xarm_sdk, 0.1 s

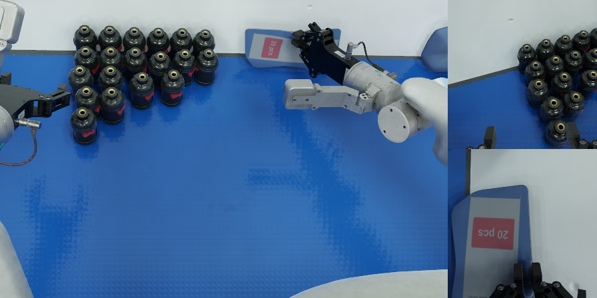R 636 -98 89, 81 48 -33, 34 7 94, 9. L 463 333 177, 78 -20 -59, -24 -97 2, 71. Camera -1 203 857, 47 -17 -87, -8 -99 15
right.set_servo_cartesian([635.6, -98.1, 89.1, 109.4, -6.4, 118.3])
right.set_gripper_position(106)
left.set_servo_cartesian([462.9, 332.5, 176.6, 178.4, -54.1, -12.5])
left.set_gripper_position(850)

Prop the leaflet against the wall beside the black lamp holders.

right.set_servo_cartesian([639.7, -97.2, 87.8, 109.4, -6.4, 118.4])
right.set_gripper_position(0)
